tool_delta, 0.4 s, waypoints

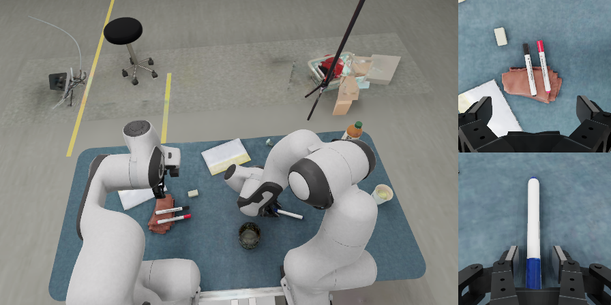R 185 1170 411, 62 76 -19, -29 0 -96, 36. L -254 897 412, -1 100 -4, 8 -4 -100, 85. Camera 1192, -2 85 52, 100 2 0

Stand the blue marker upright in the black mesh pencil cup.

R503498498500500501464
